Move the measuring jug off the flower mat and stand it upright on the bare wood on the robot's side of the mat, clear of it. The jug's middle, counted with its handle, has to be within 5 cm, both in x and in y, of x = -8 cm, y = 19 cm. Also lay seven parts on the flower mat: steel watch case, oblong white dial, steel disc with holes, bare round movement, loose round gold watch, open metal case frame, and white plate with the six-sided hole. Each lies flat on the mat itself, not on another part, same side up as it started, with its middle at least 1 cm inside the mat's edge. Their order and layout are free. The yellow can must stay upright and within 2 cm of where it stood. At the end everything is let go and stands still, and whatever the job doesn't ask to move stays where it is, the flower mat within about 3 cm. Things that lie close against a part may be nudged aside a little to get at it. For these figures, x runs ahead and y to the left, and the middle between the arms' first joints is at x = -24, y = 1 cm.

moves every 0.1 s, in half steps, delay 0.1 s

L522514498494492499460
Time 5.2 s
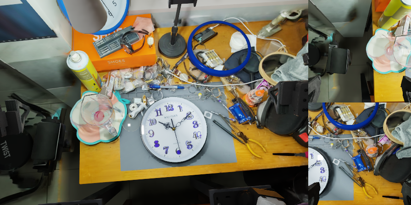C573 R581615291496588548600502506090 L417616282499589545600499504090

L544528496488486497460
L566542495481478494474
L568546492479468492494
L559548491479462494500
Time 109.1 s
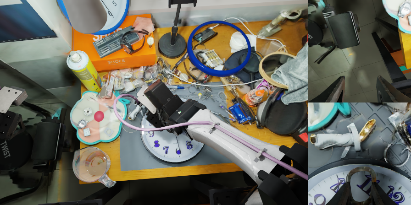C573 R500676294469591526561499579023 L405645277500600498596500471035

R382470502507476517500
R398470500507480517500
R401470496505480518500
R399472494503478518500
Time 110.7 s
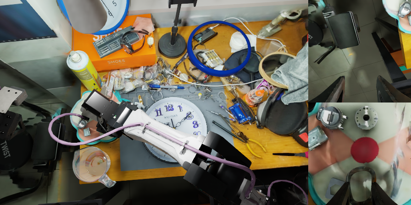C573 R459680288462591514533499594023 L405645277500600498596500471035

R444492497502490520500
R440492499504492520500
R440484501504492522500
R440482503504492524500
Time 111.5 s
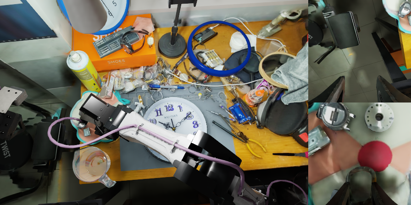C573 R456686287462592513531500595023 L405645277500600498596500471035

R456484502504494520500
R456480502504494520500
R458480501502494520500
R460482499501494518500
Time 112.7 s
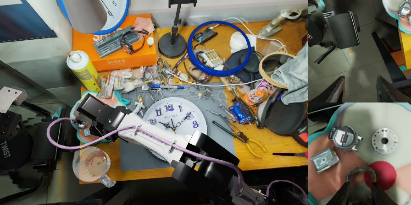C573 R451684287454588513528501596023 L405645277500600498596500471035

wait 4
R502506502
R502510500
R502516500
R502520502
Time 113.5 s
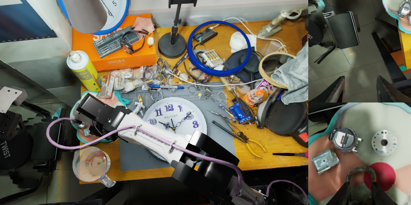C573 R450684287453588513528501596023 L405645277500600498596500471035

R502518502
R502514500
R504510500500502500514
R504508500500502500514
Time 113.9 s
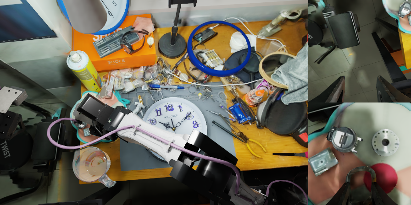C573 R450685287453588513528501596025 L405645277500600498596500471035

R506510500500502498510
R506510500
R508510497
R508510497
R510496497
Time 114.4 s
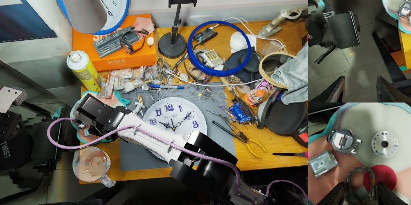C573 R450685287453587513528501596036 L405645277500600498596500471035

R512476497
R514452497
R520430494
R520404496500508502500
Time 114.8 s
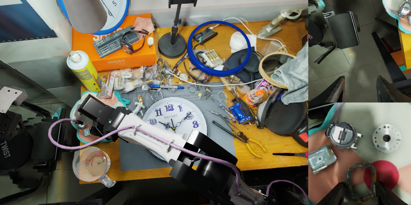C573 R451686286455588512528501596036 L405645277500600498596500471035

R518382499502516504500
R541394509504530506500
R566414519504540506500
R562442517502534504500
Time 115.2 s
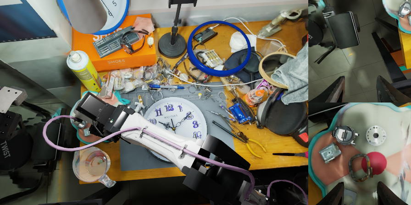C573 R455676286456588516535501594036 L405645277500600498596500471035

R564458525504536506500
R569464536507540507500
R569464534507538507500
R570454540509540509500
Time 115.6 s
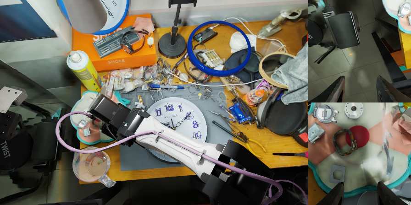C573 R467676287462590522550500587036 L405645277500600498596500471035

R566448545511542513500
R563452539511540511500
R569456538511542511500
R572458540511544511500
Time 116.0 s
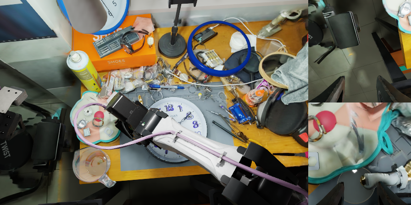C573 R479675291466589530565499576036 L405645277500600498596500471035

R567462537511538509500
R572460540511540509500
R574460540511542509500
R569462534511540509500
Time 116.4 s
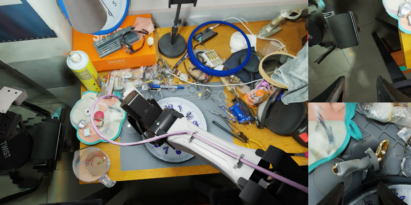C573 R490674294472588537578498563036 L405645277500600498596500471035

R573462536511542509500
R577464538511542509500
R571466534511538507500
R577466536511540507500
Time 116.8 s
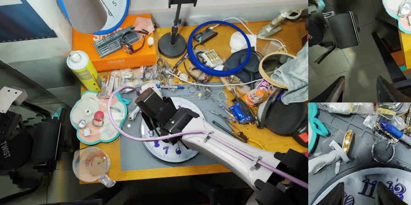C573 R502674298479588543588498547036 L405645277500600498596500471035

R579466536513542507500
R573468532510540505500
R579468534510542505500
R581470533510542505500
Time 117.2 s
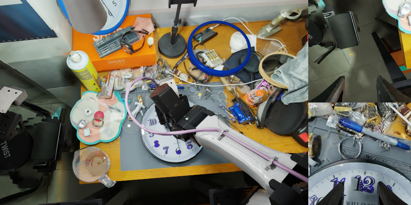C573 R513673302487587548595498530036 L405645277500600498596500471035

R579472528510538503500
R583472529510540503500
R583472529510540503500
R581474527510538503500
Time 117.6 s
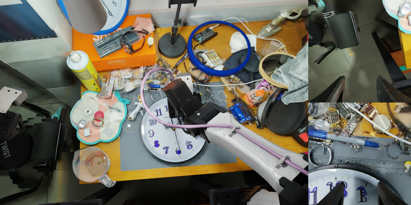C573 R525673306495586551599498512036 L405645277500600498596500471035

R575480528510538503500
R562484527510534503500
R554486526510530503500
R546488524510526501500
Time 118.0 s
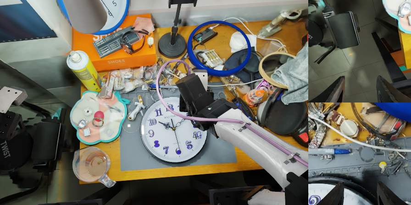C573 R536673309504585552600499495036 L405645277500600498596500471035

R534488517508520501500
R525496516508514499500
R519502516506510500500
R519506516504508498500
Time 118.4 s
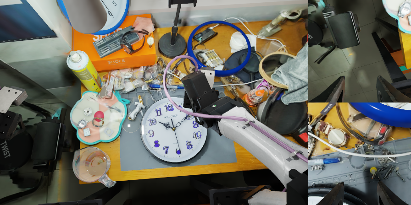C573 R539673311506584554599500487036 L405645277500600498596500471035

R519508516504506498500
R517506517504504498500
R515506517504504498500
R513504513
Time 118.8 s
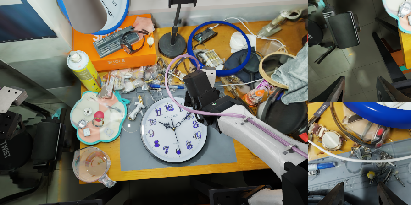C573 R541676313508584554599501485036 L405645277500600498596500471035

R511500509
R511494507
R511494507
R510494505
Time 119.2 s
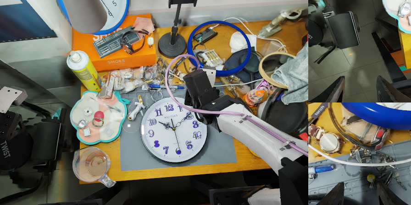C573 R541677314508584554599501485036 L405645277500600498596500471035

R508494503
R506494501
R504496502
R502496502
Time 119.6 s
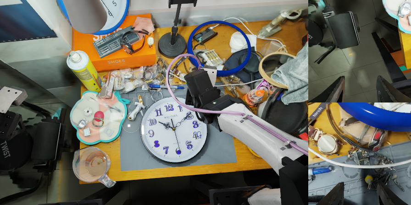C573 R542677314509584554599500484036 L405645277500600498596500471035

R502496502
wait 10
R501508508
R503520518
R504528526
